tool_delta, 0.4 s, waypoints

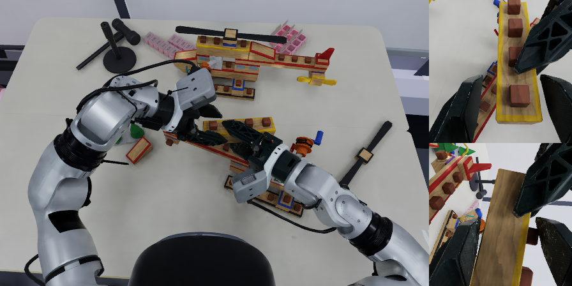R 26 473 235, -77 18 61, -14 -98 12, 49. L 8 465 243, 80 60 4, 15 -14 -98, 51. Camera 700, 0 91 42, 100 0 0

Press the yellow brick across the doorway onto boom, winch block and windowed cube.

R500500500500500500460 L500503530498501500501
